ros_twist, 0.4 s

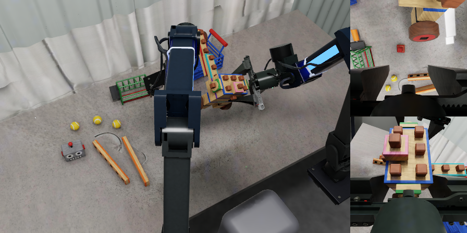R 346 -133 230, 37 89 -26, 89 -26 38, 63. L 400 17 249, 18 2 -98, -95 25 -17, 65. Camera -169 354 1037, 51 -29 -81, -51 -86 -1

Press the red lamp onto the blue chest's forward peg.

right_twist: {linear: {x: -0.008, y: -0.012, z: 0.007}, angular: {x: 0.01, y: -0.01, z: -0.01}}
right_gripper: {position: 0.022}
left_twist: {linear: {x: 0.077, y: 0.017, z: -0.096}, angular: {x: -0.31, y: 0.30, z: -0.04}}
left_gripper: {position: 0.048}
